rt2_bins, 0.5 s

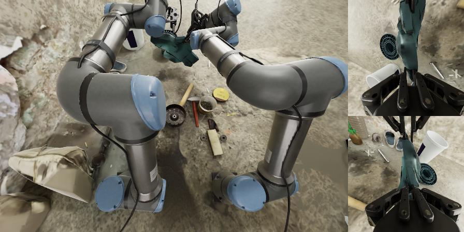R 814 -48 235, 26 65 -72, 94 -2 33, 9. L 805 116 277, 40 14 -90, -91 4 -40, 18. Camera 77 14 769, 40 0 -92, 0 -100 0

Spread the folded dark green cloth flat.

0 139 136 124 119 125 125 254 140 138 116 121 130 128 255
